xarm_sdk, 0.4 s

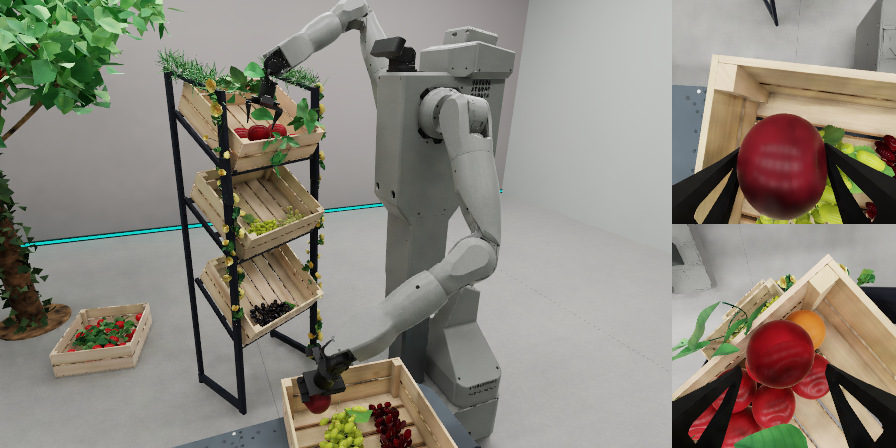R 511 -305 1302, 26 -5 -96, 96 -10 26, 89. L 504 361 612, 13 -41 -90, -99 -10 -10, 79. Camera 750 1244 1466, -31 -89 -34, -95 33 0
right.set_servo_cartesian([511.4, -304.6, 1302.0, 164.6, 1.2, 83.7])
right.set_gripper_position(840)
left.set_servo_cartesian([503.7, 360.5, 612.4, -173.7, -24.9, -87.2])
left.set_gripper_position(750)

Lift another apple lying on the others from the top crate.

right.set_servo_cartesian([518.9, -306.2, 1261.1, 165.6, 1.1, 83.9])
right.set_gripper_position(850)
left.set_servo_cartesian([510.7, 337.3, 545.2, -173.6, -25.4, -86.7])
left.set_gripper_position(623)
